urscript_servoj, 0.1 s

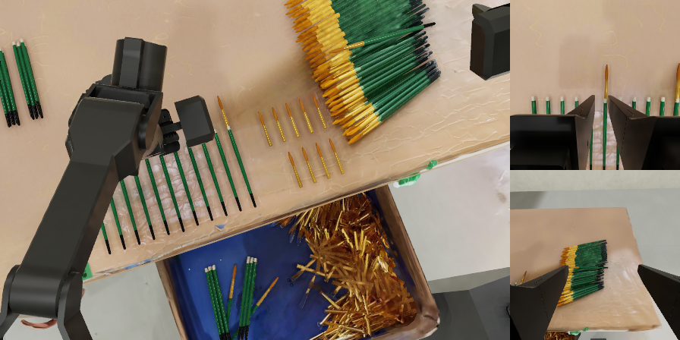R joints 0 70 75 -45 0 1, 352 -308 280, 77 1 -64, 0 -100 -2, 86. L joints -26 119 91 -49 -7 -25, 411 129 43, 26 0 -96, 0 -100 0, 15. Camera 138 58 805, 23 -8 -97, -32 -95 0
servoj([0.0031, 1.2131, 1.3025, -0.7804, -0.0084, 0.0144]) # right
rq_move(0) # right
servoj([-0.4603, 2.0777, 1.5934, -0.8468, -0.1143, -0.4390]) # left
rq_move(210) # left

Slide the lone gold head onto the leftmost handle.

servoj([-0.3754, 1.8932, 1.3379, -0.7718, -0.0962, -0.3375]) # left
